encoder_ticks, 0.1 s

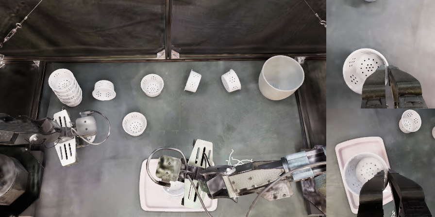R joints 10 5 19 -32 47 39, 11 -20 155, 32 43 -85, 94 -23 24, 2. L joints 31 -17 68 -11 15 26, 118 252 34, 14 -39 -91, -97 -25 -5, 1. Camera -172 11 955, 40 1 -92, 0 -100 -1
2165,2102,2261,1685,2582,2489,2,2401,1857,2816,1928,2216,2341,1

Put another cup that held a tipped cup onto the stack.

2167,2107,2268,1682,2575,2496,0,2395,1816,2791,1968,2270,2293,0
